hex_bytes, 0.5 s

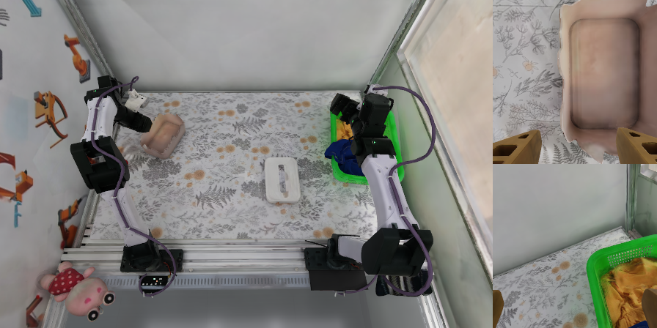R 338 636 573, 14 36 92, 93 26 -25, 93. L -398 822 634, 15 93 34, 93 -2 -38, 51. Camera 952, 0 87 49, 100 -1 0

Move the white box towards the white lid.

8008008008008008000008A177C9908057FC81B773
